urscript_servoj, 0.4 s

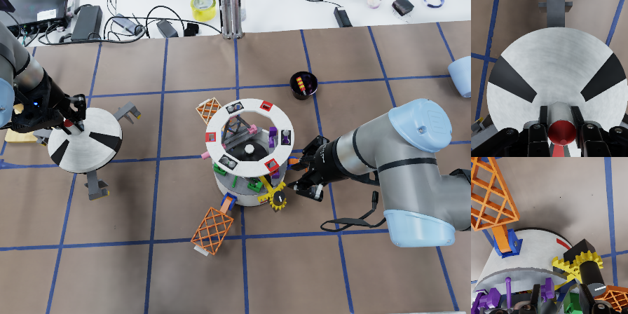R joints 90 -97 130 -131 -65 107, 413 -124 163, 13 44 -89, -96 27 -1, 42. L joints -75 -100 -100 -71 90 180, 552 388 196, -1 0 -100, -27 96 1, 27. Camera 171 -8 803, 42 2 -91, -4 -100 -4
servoj([1.5657, -1.7006, 2.2609, -2.2911, -1.1306, 1.8599]) # right
rq_move(134) # right
servoj([-1.3093, -1.7375, -1.7449, -1.2363, 1.5660, 3.1488]) # left
rq_move(177) # left

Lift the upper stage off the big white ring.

servoj([1.6334, -1.7379, 2.2978, -2.2627, -1.1498, 1.8386]) # right
rq_move(132) # right
servoj([-1.3043, -1.7901, -1.8350, -1.0933, 1.5651, 3.1510]) # left
rq_move(255) # left
